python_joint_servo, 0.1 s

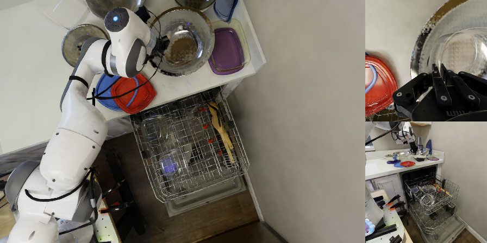R joints 31 49 17 -60 -26 120 138, 645 523 95, 27 3 -96, 96 8 27, 10. Camera 570 145 979, 5 10 -99, 91 -41 0
arm.servo_j([0.543, 0.858, 0.303, -1.050, -0.455, 2.101, 2.411])
arm.gripper.move(0.010)

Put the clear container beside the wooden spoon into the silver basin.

arm.servo_j([0.541, 0.858, 0.305, -1.050, -0.455, 2.101, 2.411])
arm.gripper.move(0.002)
